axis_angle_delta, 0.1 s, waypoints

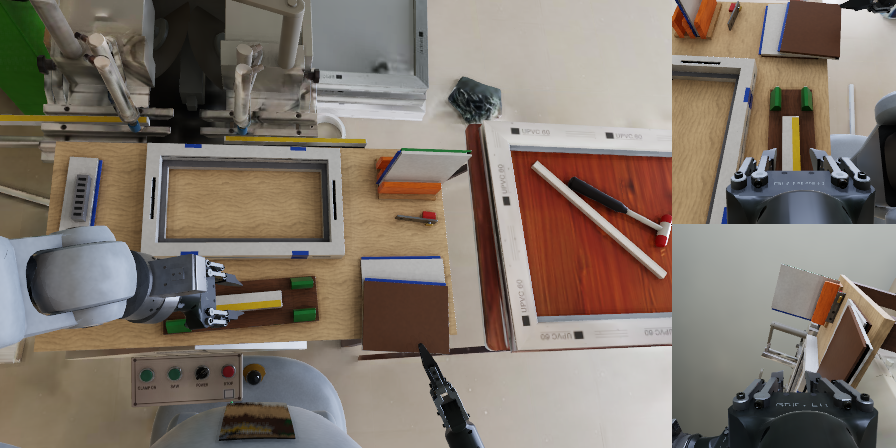R 169 -259 275, 91 40 3, 14 -24 -96, 26. L 244 31 279, 6 -50 -86, -99 -11 0, 41. Camera 142 9 1068, 27 -15 -95, 0 -99 16

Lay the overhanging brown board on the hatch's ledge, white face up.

right position: -0.7 0.1 -0.4; rotation: 0.61 0.24 -0.76 6.1; gripper: 2.6
left position: 0.0 0.0 0.0; rotation: -0.10 0.25 0.96 0.6; gripper: 4.2
